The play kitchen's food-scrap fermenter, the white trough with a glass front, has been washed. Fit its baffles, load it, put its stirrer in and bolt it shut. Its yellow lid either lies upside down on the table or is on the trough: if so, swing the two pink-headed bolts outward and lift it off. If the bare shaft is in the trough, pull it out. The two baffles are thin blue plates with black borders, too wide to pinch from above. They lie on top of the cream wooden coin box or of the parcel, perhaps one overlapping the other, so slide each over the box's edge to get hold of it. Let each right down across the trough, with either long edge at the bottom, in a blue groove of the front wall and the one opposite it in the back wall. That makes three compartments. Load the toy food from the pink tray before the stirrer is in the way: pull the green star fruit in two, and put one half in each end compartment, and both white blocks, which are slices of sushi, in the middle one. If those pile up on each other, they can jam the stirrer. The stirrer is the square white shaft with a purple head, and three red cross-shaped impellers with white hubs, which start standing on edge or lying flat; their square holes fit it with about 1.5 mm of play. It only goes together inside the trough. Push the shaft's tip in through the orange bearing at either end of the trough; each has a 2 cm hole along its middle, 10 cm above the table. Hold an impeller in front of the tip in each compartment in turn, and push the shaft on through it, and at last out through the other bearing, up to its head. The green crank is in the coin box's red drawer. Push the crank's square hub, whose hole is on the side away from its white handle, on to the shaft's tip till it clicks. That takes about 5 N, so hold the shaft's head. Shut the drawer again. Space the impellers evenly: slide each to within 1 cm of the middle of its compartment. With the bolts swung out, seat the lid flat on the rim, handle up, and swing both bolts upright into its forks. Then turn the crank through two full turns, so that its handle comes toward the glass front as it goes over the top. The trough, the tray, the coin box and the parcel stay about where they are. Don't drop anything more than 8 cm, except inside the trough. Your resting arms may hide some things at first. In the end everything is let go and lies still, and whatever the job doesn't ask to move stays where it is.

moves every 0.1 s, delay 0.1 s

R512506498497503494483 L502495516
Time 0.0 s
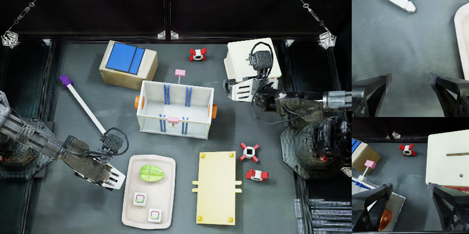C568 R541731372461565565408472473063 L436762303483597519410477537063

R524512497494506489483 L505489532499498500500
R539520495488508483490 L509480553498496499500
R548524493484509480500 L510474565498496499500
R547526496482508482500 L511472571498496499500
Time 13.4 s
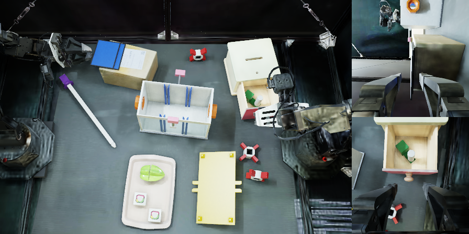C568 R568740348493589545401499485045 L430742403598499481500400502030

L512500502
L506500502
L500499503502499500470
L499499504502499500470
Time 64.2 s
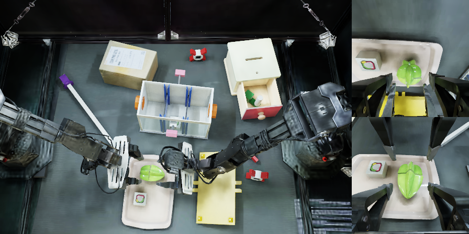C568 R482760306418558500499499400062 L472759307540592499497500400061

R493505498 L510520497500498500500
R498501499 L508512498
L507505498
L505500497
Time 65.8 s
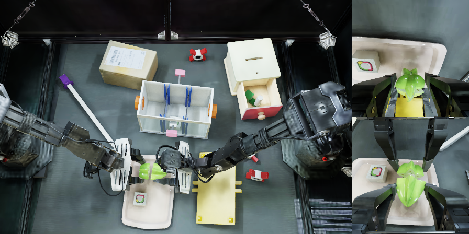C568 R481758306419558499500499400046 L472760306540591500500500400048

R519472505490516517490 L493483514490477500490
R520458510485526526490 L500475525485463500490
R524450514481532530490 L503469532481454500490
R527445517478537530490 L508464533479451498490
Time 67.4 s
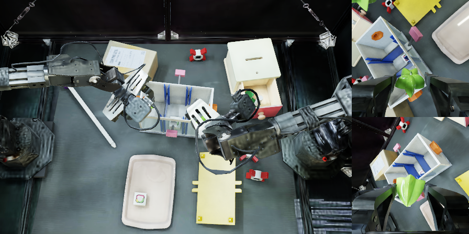C568 R512709335484579559445443561045 L478721345550586495559470575048

R503526534462539507490 L512493532472459495490
R501525533464538510490 L510501524479471496490
R500525531465537512490 L508507517486481497490
R499526522474528510490 L505505508493491498490
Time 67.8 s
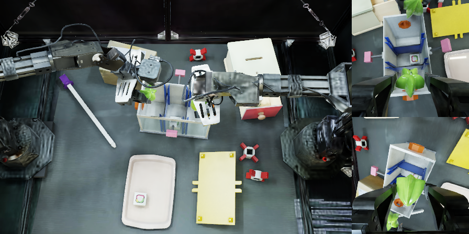C568 R513717347496598521488478597045 L481720354556582494518495598048

R500527515482519507490 L503502504497496498490
R500521503491509503490
R500513499496504501490 L499502502
R501508498 L498502502
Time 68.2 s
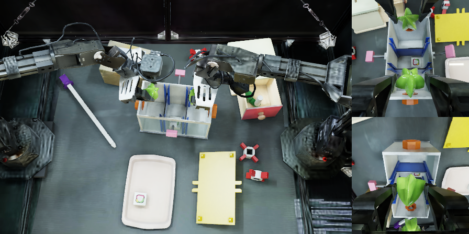C568 R513723353490599503511498599045 L482720355559581494513498599048

R501506499 L498502501
R501506499 L499501502
R501506499
R502505500
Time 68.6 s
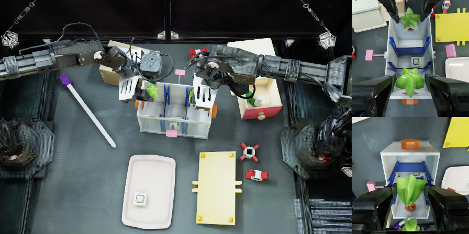C568 R513724352490599503512498599045 L482721356558581493512499599047

R501503500
hold
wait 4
R504511500 L502512500
R507523499 L503524500
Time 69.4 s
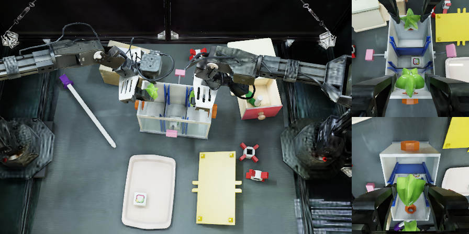C568 R513725352491600502512499599045 L482721356559581494512499599047

R505532499 L503536500
R502536500 L502540499
R500536500 L501537499
R500535499 L501534499
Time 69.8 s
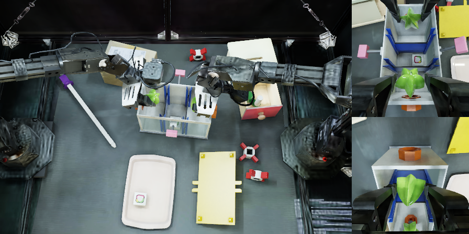C568 R515736352491600502513499599045 L482733356559581494512499599047

R500520500 L500522499
R500509500 L500510499
R500502500500499500516 L500503498500500501514
R500500499499499500516 L500502498500499501513
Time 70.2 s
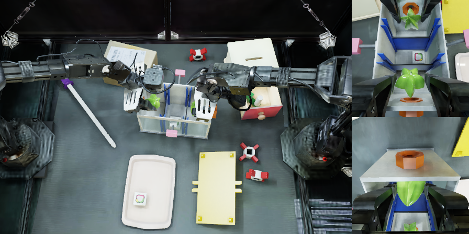C568 R515743352491600502513499599046 L482739356559581494512499599048

R500500499500499500514 L500502498500500501511
L500501498
R500482500 L500484497
R500464499 L500466497
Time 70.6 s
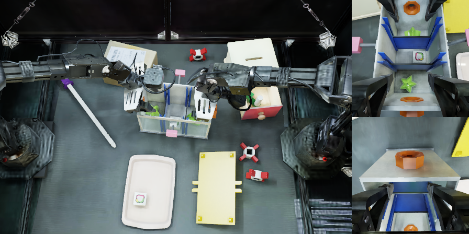C568 R515743352492600502513499599060 L482739356558581494511499599059

R504450494501487501478 L500456490506510500492
R510445487502476501478 L500455483512520499492
R519452477503461501488 L497469468519535500495
R525460470503451501500 L496481460523545500500
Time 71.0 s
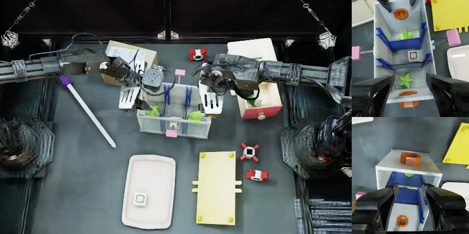C568 R519730350494600501493498600040 L480731352553584491527493596052

R529473465503445500500 L495491454525550500500
R532485464503445499500 L494496453525551500500
R533500464503445499500 L493503453524551499500
R533508465502445499500 L491510454523550500500
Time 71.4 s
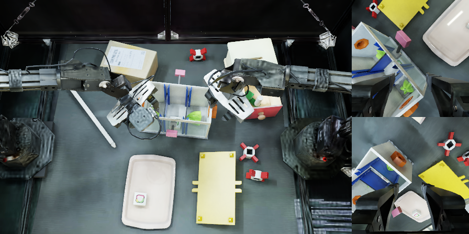C568 R529722339493600500431495572039 L479730337544589487578470555052

R533516466502445499500 L490514455522551500500
R532519466502445499500 L490517455522552500500
R532521465502445499500 L489521454521552501500
R532522465502444500500 L489524454521552501500
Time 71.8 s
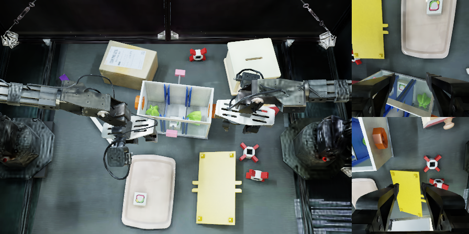C568 R541728328496600498401496510039 L476735320534593486592464486052

R532522466502444500500 L490524454520552501500
R531521467502444500500 L490524455520552501500
R532522467502444499500 L490524456519553500500
R532523467502444499500 L490524456519553500500
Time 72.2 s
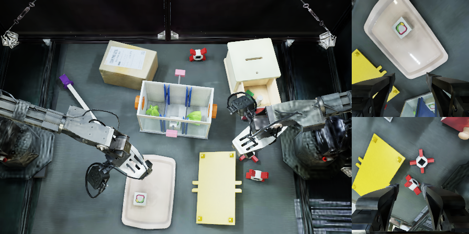C568 R553735316498600498418497443039 L474743304525596491561476424052

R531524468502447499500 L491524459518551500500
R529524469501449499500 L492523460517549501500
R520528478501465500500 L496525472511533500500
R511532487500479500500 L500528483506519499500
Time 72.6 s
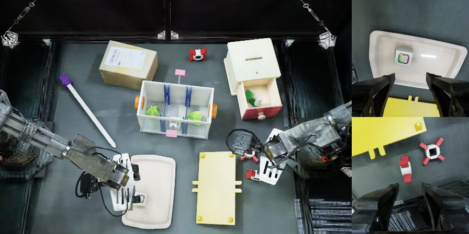C568 R563744306500600499469499405039 L470752289520598497504496400052

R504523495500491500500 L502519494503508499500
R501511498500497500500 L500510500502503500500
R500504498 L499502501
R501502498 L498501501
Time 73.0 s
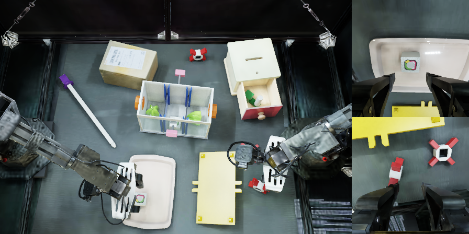C568 R565750304500600499480499402039 L472757286521598498493499400052

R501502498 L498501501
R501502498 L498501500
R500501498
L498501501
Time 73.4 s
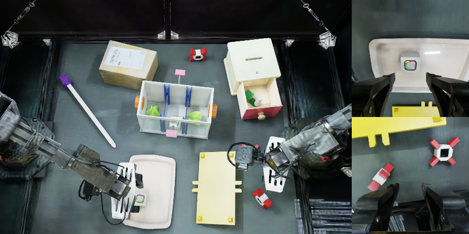C568 R565750304500600499480499402039 L471757286520598498493500400052

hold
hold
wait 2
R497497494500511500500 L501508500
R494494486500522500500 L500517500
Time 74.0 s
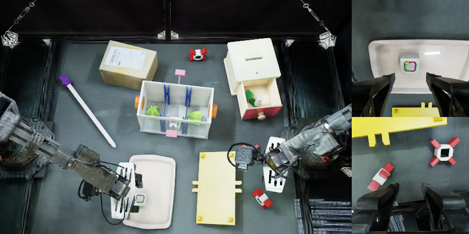C568 R565751303500600499478499402039 L471758287520598499493500400052

R488488477500535501500 L501522500
R484484471500542501500 L501522500
R485487473500538501500 L501514500
R486491477500532501500 L501506501
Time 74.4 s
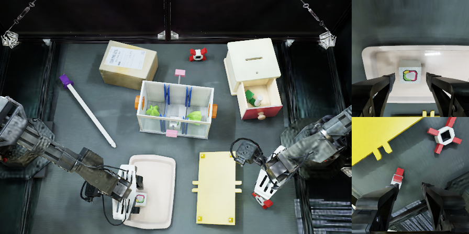C568 R563748296500600499438500421039 L471765286520598499492500400052

R490504486500520501500 L501502501
R493515492500510502500
R495512496500504502500 L500500500499500500474
R499506499 L501500501499499500474
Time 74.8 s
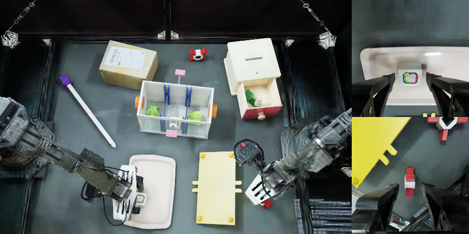C568 R560750291499600499421499438039 L471766286520598499492500400047

R500502502 L500500501500499500485
R501501502 L501500501500500500490
R500500502 L501500501500500500490
R501501502 L501500500500500500490
L501483502500499500490
L500467504500498500490
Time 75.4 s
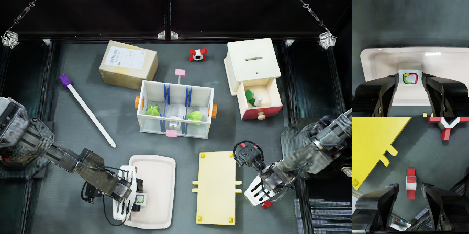C568 R560751291499600499421499439039 L471766286519598499492500400037

L503451519500490499490
L508440532499483498490
L510440547499476498490
L510441555499472498490
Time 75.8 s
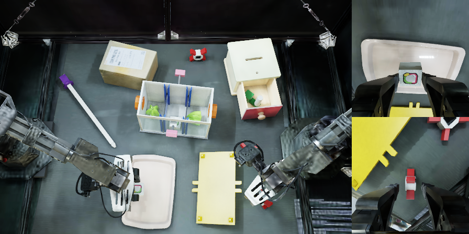C568 R560751291499600500421499439039 L470753294517599502506501400037

L509442558499471498490
L508442558499470498490
L513446560500468498490
L517449561500466498490
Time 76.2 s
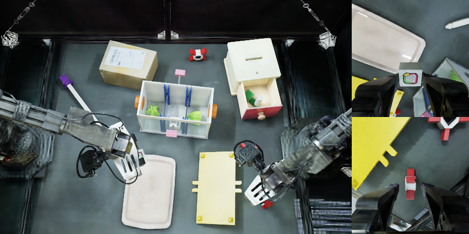C568 R560751291499600500421499439039 L471736315515599508542501409037

L526459563500464498490
L534470564500462498490
L543482563501460498490
L547489561501460498490
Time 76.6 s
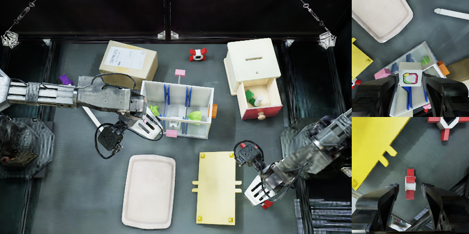C568 R560751291499600500421499439039 L480724338510598514578501437037

L546493556501463498490
L544495553501465498490
L532499537501475497490
L521503523501485497490
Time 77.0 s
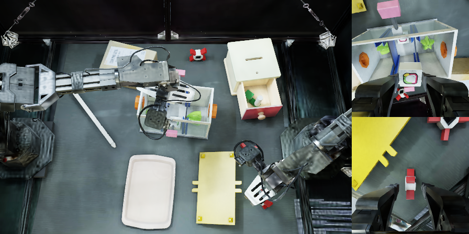C568 R560751291499600500421499439039 L494724357503598519598501478037

L511499510501493497490
L506495503501498498490
L504492500
L504491500
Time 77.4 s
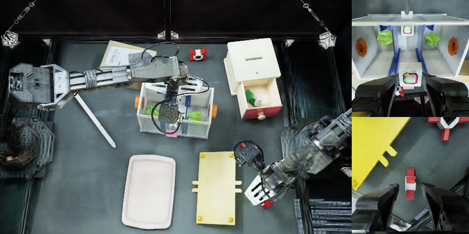C568 R560751291499600500421499439039 L497727361501598519599501487037

L504491500
L504491500
L503492499
L502494499
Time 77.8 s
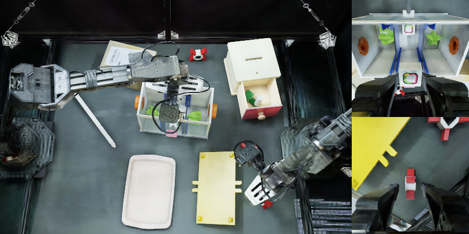C568 R560751291499600500421499439039 L497726361502598520599500488037

L500497500
L500497500
L500498499
hold
hold
hold
hold
L500498501
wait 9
R500508500500500499493 L500513500
R500516501500500499493 L500528499
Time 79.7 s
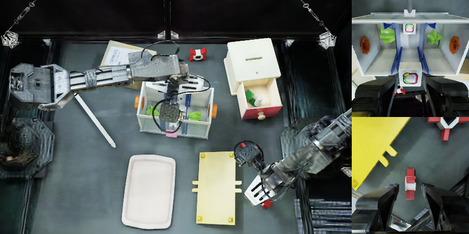C568 R560751291499600500421499439038 L498725362503598520599499488037

R500520501 L499541499
R500520501 L498547499
R500513501 L497547500
R500506501 L496546500499499502490
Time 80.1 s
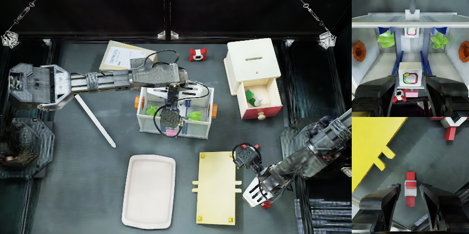C568 R560757291499600500421499439033 L499736362505598520599497487037

R500502501500500500468 L496535500
R500501501500500500468 L495526500499499504490
R500501501500500500482 L495519499500500504514
R500501501500501500484 L494517499500500504507
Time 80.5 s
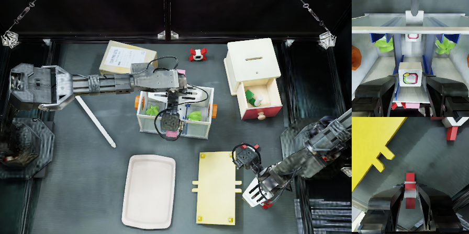C568 R560758291499600500421499439018 L499741361507598520599496488038

R500501501500501499484 L495517500499499504500
R500500500500501500484 L495516500499499504500
R499484503 L495496500499500503500
R497468504 L497473499
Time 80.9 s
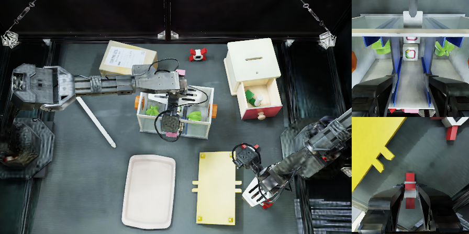C568 R560758291500600500421500439018 L498744361504598520599498488044

R486455516500504501490 L495457501500499500500
R476450527499507502490 L493446503499499498500
R467450541499512502490 L476452509498495498494
R463451548499513502490 L460460515496492498494
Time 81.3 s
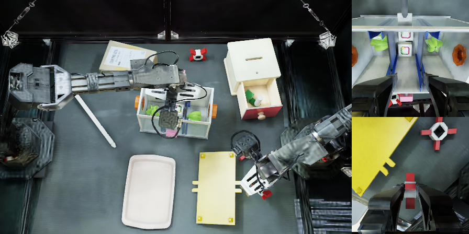C568 R556745299501600500418501443018 L495734361500598518599502490043

R461452551499514502490 L442475522494488499500
R461452551499514502490 L431486525493485500500
R461453551500514502490 L428498525493485500500
R460454552500513502490 L428507523492485500500
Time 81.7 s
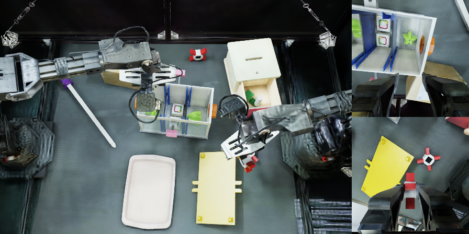C568 R543730317501600500409501458018 L474727368498599512600502503039

R455459552500514502490 L429516522492485500500
R451464552500515502490 L430521522492485499500
R444474548500515502490 L431524521493485498500
R438483545501515502490 L431525521493484497500
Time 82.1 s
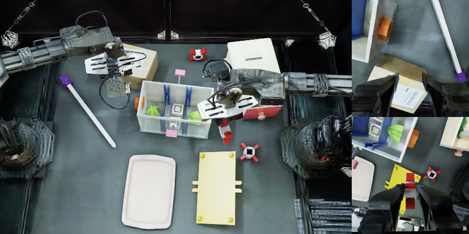C568 R528718335501600499403501475018 L449733375497600502597503522039

R434492541501515502490 L432526520493483497500
R433496540501516502490 L432526520493483497500
R431497539501516503490 L431527520494482496500
R432497539501516503490 L432528520494482496500
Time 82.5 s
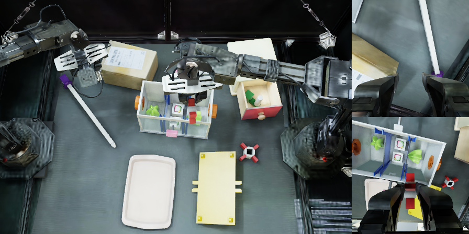C568 R505718349502600499400502493018 L424741382501600494591501541039

R441500534501514503490 L437528518495482496500
R449502529501512503490 L441529517495483496500
R466510519501508504490 L462531510497489497500
R480519511501504504490 L479534504497494498500
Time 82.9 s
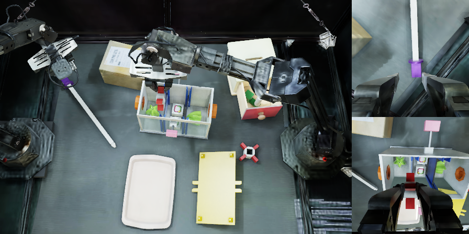C568 R485724360503600499400503509018 L402750389508599491580499559039

R489523505502502504490 L494525498497499499500
R495526502501502503490 L498514497
R498526500501501503490 L498508497
R499523500501501503490 L498507497
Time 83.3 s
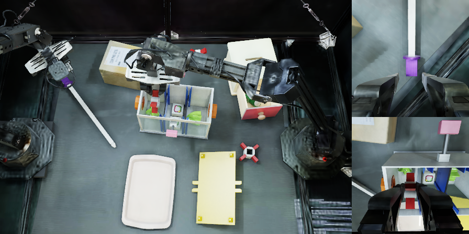C568 R482736362502600499401502511018 L400756390510599491579498562039

R498510500501501503490 L499506497
R498497500501501503490 L498506497
R498489500 L499504498
R498488500 L499502498
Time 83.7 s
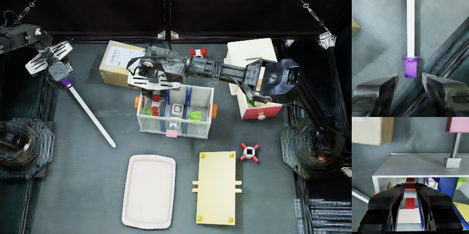C568 R482743362501600499401501511018 L399757389510599490579498562039

R498488500
R497487499
R498488500
R498488500
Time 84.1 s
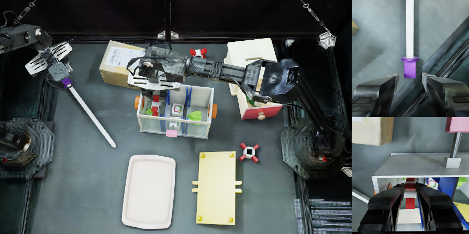C568 R482743362501600499401501512018 L399758389510599489579499562039

R498490500
R499493500
R499496500
R499498500
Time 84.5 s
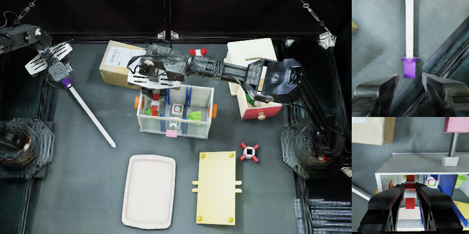C568 R482741362500600500401500512018 L399758389510599489579499562039

hold
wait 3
L500510500
L501519501
L501525501
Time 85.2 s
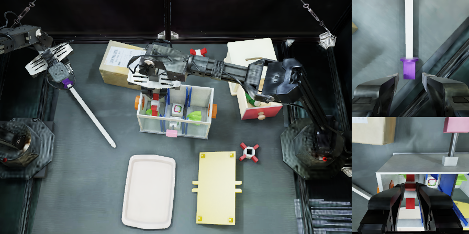C568 R482740362499600500401499512018 L399759389510599489579499562039

L501525501
L501516500
L501507501
L501502500500499500461
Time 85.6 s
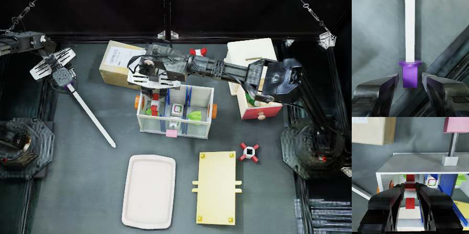C568 R482740362499600500401499512018 L399766389510599489579499562039

L500501500501500500461
L501500500501500500476
L500501499500500500476
L500500499500500500476
hold
L500487499500499500490
L499475498500498500490
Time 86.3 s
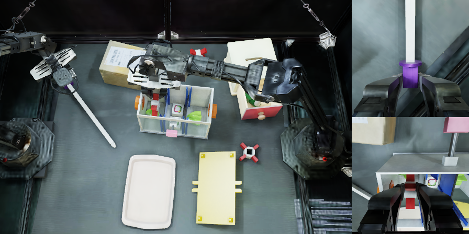C568 R482740362499600500401499512018 L399766389510599489579499562024

L492465491501489500490
L487460487502480499490
L477464475502467498490
L469470463500458498490
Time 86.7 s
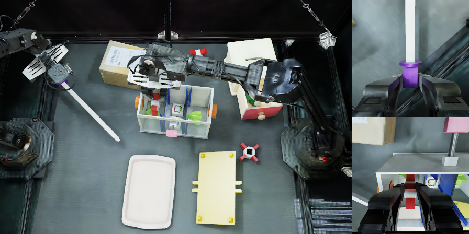C568 R482740362499600500401499512018 L396756384512599490567500574024

L469475461499457498490
L472479461499460497490
L487486472499473497490
L501492482499484498490
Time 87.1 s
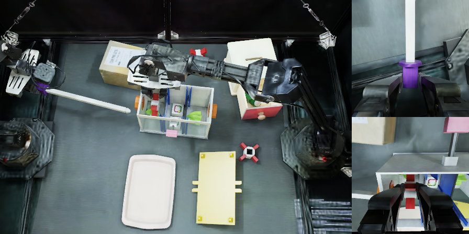C568 R482740362499600500401499512018 L386748371517598497522499598024

L506496492500493499490
L505498496
L503499499
L502499500
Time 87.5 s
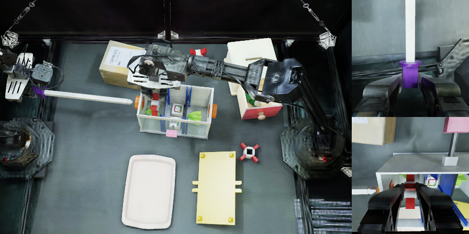C568 R482740362499600500401499512018 L386746367518598499512499599024

L503499501
L503499501
L502499501
hold
